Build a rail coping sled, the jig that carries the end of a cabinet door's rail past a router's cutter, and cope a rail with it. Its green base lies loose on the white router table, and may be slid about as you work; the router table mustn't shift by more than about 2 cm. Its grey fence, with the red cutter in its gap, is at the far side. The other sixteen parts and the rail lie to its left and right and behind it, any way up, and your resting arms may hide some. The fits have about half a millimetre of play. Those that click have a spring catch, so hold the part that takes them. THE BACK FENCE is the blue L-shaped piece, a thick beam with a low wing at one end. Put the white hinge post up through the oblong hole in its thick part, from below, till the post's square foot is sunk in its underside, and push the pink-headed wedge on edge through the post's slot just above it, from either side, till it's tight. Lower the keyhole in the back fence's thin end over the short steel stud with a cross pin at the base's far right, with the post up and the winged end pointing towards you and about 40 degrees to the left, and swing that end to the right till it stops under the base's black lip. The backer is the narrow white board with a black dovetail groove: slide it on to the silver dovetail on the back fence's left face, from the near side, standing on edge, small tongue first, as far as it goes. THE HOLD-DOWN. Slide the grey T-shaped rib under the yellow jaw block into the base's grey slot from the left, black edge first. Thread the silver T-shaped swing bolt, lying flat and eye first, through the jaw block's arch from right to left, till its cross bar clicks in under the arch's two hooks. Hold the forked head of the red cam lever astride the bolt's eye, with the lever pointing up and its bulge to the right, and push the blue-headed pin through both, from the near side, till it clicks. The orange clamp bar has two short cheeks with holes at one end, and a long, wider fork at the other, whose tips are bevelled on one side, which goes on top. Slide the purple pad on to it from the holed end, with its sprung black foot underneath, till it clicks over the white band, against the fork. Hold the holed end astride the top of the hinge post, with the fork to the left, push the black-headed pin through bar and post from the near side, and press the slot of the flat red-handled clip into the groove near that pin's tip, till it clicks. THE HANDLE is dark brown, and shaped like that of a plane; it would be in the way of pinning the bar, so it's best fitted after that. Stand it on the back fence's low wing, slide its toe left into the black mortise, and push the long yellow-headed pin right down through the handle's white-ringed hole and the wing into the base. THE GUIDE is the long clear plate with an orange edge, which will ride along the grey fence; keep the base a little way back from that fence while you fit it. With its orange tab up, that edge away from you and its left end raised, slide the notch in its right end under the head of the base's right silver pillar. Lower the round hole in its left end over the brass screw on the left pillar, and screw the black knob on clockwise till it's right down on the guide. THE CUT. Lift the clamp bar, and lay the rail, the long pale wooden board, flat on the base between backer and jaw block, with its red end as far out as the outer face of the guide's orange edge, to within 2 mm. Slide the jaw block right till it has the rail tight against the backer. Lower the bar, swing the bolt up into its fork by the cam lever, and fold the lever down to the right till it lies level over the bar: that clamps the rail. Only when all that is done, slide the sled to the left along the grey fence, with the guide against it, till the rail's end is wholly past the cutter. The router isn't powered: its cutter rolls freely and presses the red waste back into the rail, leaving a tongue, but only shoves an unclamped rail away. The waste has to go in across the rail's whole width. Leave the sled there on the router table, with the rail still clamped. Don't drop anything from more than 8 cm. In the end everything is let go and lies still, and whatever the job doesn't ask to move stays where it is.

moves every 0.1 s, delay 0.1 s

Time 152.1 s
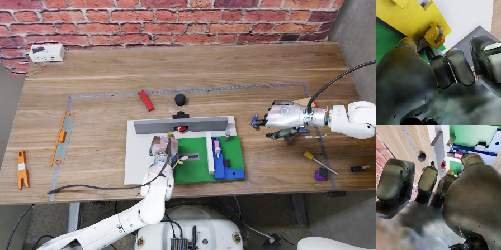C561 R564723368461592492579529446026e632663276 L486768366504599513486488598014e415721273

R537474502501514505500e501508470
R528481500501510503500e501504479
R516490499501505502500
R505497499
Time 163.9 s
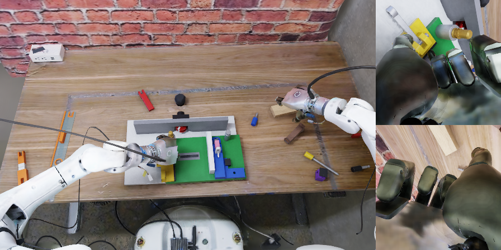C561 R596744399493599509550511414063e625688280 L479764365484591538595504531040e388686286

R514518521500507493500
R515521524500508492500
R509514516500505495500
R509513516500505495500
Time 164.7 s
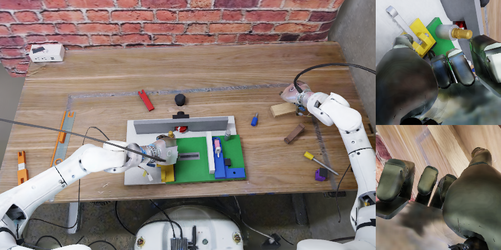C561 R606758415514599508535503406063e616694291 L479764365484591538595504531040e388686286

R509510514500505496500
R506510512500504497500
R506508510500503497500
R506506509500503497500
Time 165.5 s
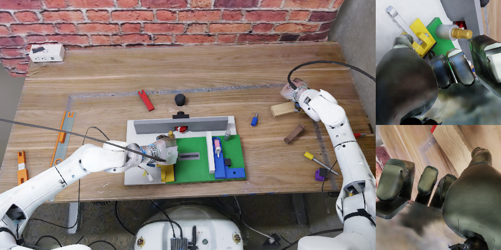C561 R611765422523597507527500404063e610696298 L479764365484591538595504531040e388686286

R504503506
R502502504
R501500502
hold
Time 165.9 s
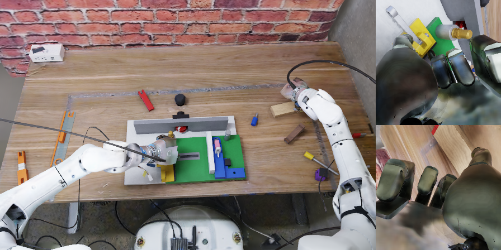C561 R612766424525597506525500403063e609696300 L479764365484591538595504531040e388686286

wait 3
R501502501
R502505501
R503507501
R503507501
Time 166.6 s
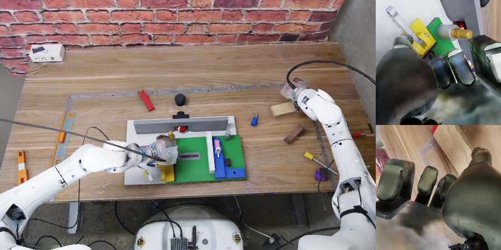C561 R612768424525597507525500403063e608696300 L479764365484591538595504531040e388686286

R502507501
R502507501
R502507501
R503507501500501499500
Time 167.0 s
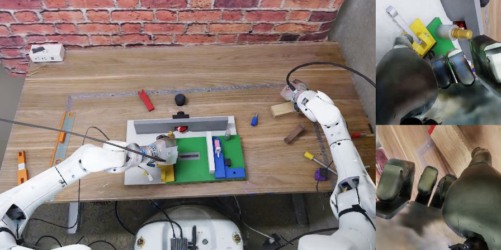C561 R613770425525597507525500403063e608697301 L479764365484591538595504531040e388686286

R503507500
R502508500
R503508500
R503508501
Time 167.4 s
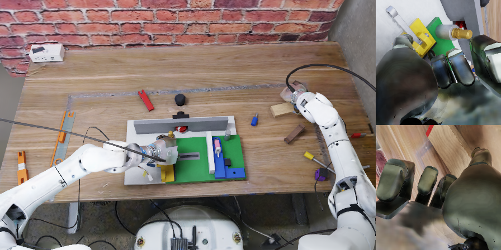C561 R614773425525596506525500403063e607697302 L479764365484591538595504531040e388686286

R502507501
R501504501
R502505500
R502506501
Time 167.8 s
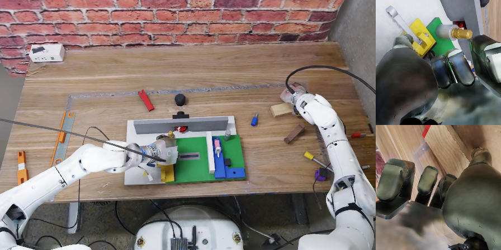C561 R615776425525597506525500403063e606697302 L479764365484591538595504531040e388686286

R502506500
R501504500
R501502500
R501502500
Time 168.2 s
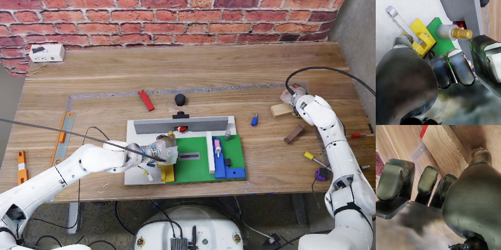C561 R615778425525597506525500403063e605698303 L479764365484591538595504531040e388686286

R501502500
R501503500
R500500500
R500500500
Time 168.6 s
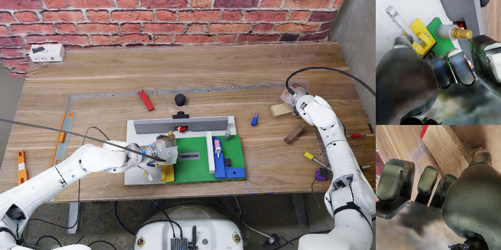C561 R615778426525596507525500403063e605698303 L479764365484591538595504531040e388686286

hold
hold
R500500500500500500460
R500500500500500500460
R500501500500500500460
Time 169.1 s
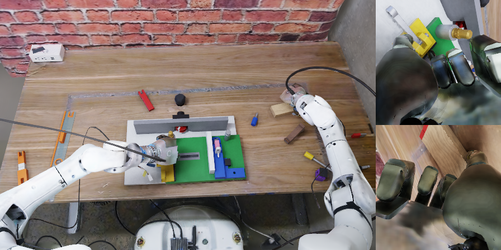C561 R615778426525596507525500403045e605698303 L479764365484591538595504531040e388686286

R500500500500500500460
R500500500500500500460
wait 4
L500493500
L500486500
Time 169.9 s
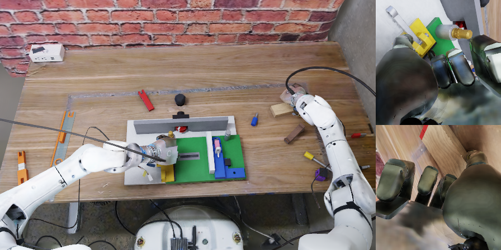C561 R615778426525596507524500403045e605698303 L479764365484591537595504531040e388686286

L500481502
L499481502
L499482502502500500500
L499482502
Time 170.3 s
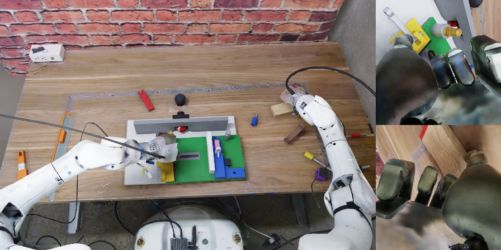C561 R615778426525596507524500403045e605698303 L479757365484591538595503531040e387683286

L486483501499498499500
L473483501498497497500
L465484503499497498500
L465485501498497498500
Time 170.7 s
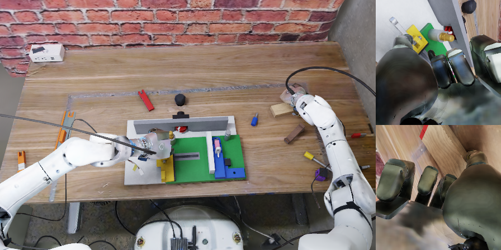C561 R615778426525596507524500403045e605698303 L473750365486592536594501533040e383677283

L465485500497497498500
L465485502498497498500
L464484503499496498500
L464484502498496498500e493483481
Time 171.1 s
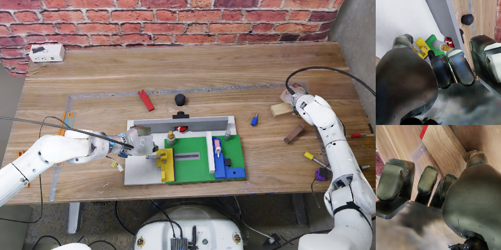C561 R615778426525596507524500403045e605698303 L460744364489594533593498536040e379668276

L464485502498497498500e495485483
L464486502498497497500
L464487500497496498500
L467488500497496498500
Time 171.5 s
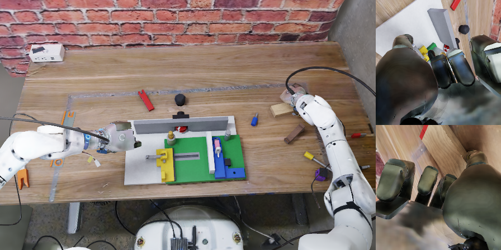C561 R615778426525596507525500403045e605698303 L447737364492595530592496539040e377663269

L479493500498497498500
L483495501
L484495499498499499500
L483494500499498499500
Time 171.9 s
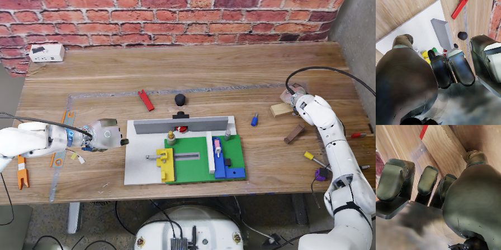C561 R615778426525596507525500403045e605698303 L438734363493596527591495542040e377663265

L486495501e500507496
L490497500499499499500e501511497
L492497500
L492497501499498499500
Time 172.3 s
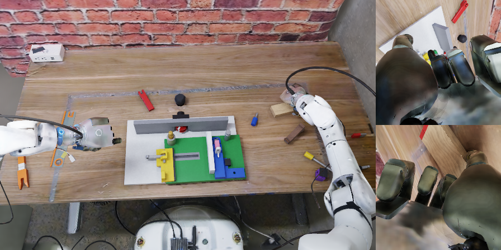C561 R615778426525596507525500403045e605698303 L433732363494596526590494543040e377665264

L492497501e501517499
L492498500e502523500
L496496502500499498500
L497496503
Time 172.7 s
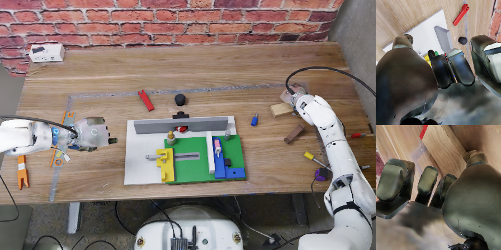C561 R615778426525596507525500403045e605698303 L431731363494597524589494545040e377669264

Le501507500
Le501507500
hold
hold
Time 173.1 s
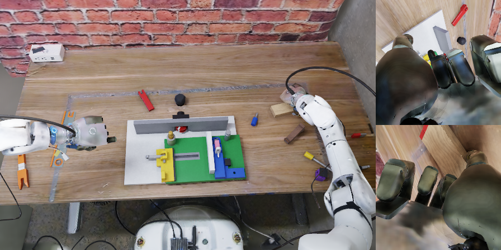C561 R615778426525596507525500403045e605697303 L430730363495597525589494545040e378671264

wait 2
R500493500
R500485500
R501479501
R503478501
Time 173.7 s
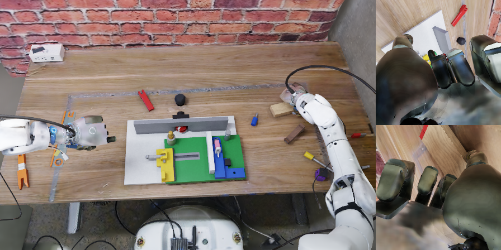C561 R615775425525597506525499403045e606697303 L430730363495597525589493545040e378671264

R502479501
R502479501
R483474492501494500490
R466468484501487500490
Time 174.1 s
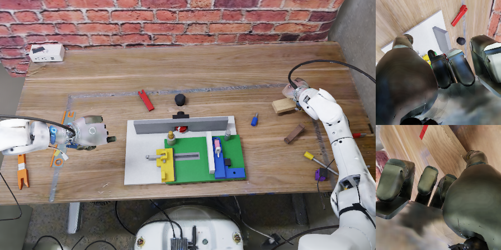C561 R614767425525597506526500403045e609695301 L430730363495597525589493545040e378671264

R462473482501486500490
R469479485501489500490
R472482485500490500490
R482487491500493499490
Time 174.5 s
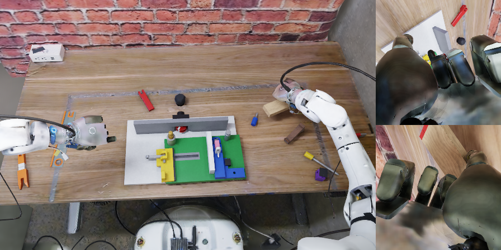C561 R600758417523597511542500409045e614695294 L430730363495597525589493545040e378671264

R482488491501493499490
R476488487500491500490
R470486485500489500490
R482490491501493500490
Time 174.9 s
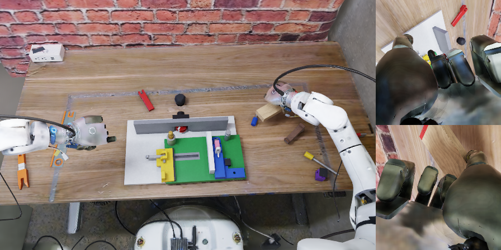C561 R590753412522597514553500415045e617693291 L430730363495597525589493545040e378671264

R482491491501493500490
R475490487500491500490
R468487485501489500490
R480491491501493499490e505493497
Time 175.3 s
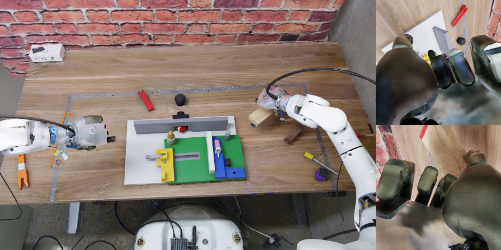C561 R581750407520597516563500422045e619692289 L430730363495597525589493545040e378671264

R480492490500492500490e505493498
R474491488500490500490
R467489486501488500490
R479492491501493500490
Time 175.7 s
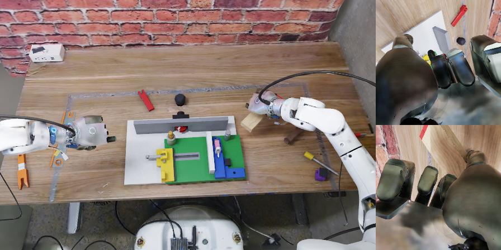C561 R571747402518597519572500431045e620691289 L430730363495597525589493545040e378671264

R479493490500493500490
R474494487500490500490
R467492485501488500490
R479493491501493500490
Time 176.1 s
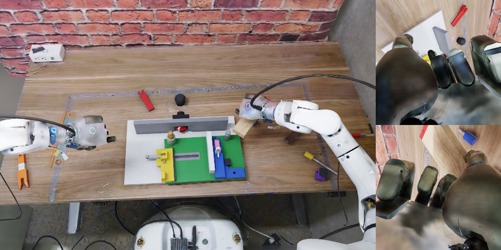C561 R560745396515597521581500441045e620690289 L430730363495597525589493545040e378671264

R479494490501492500490
R473494487500490500490
R466494485500488500490
R477495491501492500490
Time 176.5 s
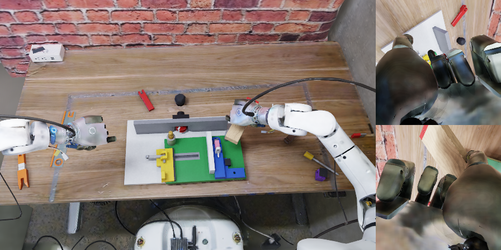C561 R551744391512597523588500452045e620690290 L430730363495597525589493545040e378671264

R477496491501492500490
R472496488500490500490
R465496484500488501490
R477496490501493500490
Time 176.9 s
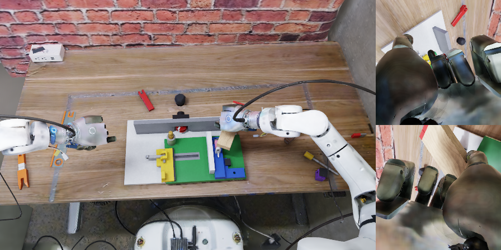C561 R540743385509597524593500464045e618691292 L430730363495597525589493545040e378671264

R478498490501493500490
R472499488501490500490
R465499484500488500490
R476498490500492500490
